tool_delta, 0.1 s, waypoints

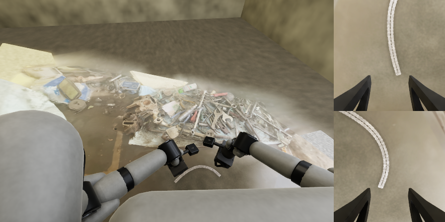R 235 709 375, -18 98 10, 49 0 87, 48. L 46 711 342, 23 97 12, 45 0 -89, 48. Base. Camera 805, -1 71 70, 100 1 0

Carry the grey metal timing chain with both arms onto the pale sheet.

R499499515500503502501 L500504515500500497501 B500500500
